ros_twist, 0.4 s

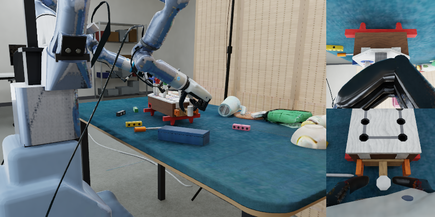R 418 -140 71, 8 64 -76, 99 -13 0, 37, tips -7 93 120, -23 121 145, -25 79 89, -39 79 74, -58 82 68. L 461 165 127, -11 -81 -57, 99 -14 1, 18, tips 2 98 117, 24 114 143, 24 77 86, 39 75 74, 56 75 66. Camera -234 -966 266, 54 82 -18, 84 -55 0

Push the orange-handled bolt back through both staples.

right_twist: {linear: {x: -0.006, y: -0.013, z: 0.033}, angular: {x: -0.01, y: 0.01, z: 0.02}}
right_gripper: {position: 0.043}
right_thumb: {thumb_x: -0.001, thumb_y: -0.002, thumb_z: 0.002}
right_index: {index_x: 0.000, index_y: 0.000, index_z: 0.000}
right_middle: {middle_x: 0.000, middle_y: 0.000, middle_z: 0.000}
right_ring: {ring_x: 0.000, ring_y: 0.000, ring_z: 0.000}
right_little: {little_x: 0.000, little_y: 0.000, little_z: 0.000}
left_twist: {linear: {x: 0.000, y: 0.000, z: 0.000}, angular: {x: 0.00, y: 0.00, z: 0.00}}
left_gripper: {position: 0.000}
left_thumb: {thumb_x: 0.000, thumb_y: 0.000, thumb_z: 0.000}
left_index: {index_x: 0.000, index_y: 0.000, index_z: 0.000}
left_middle: {middle_x: 0.000, middle_y: 0.000, middle_z: 0.000}
left_ring: {ring_x: 0.000, ring_y: 0.000, ring_z: 0.000}
left_little: {little_x: 0.000, little_y: 0.000, little_z: 0.000}
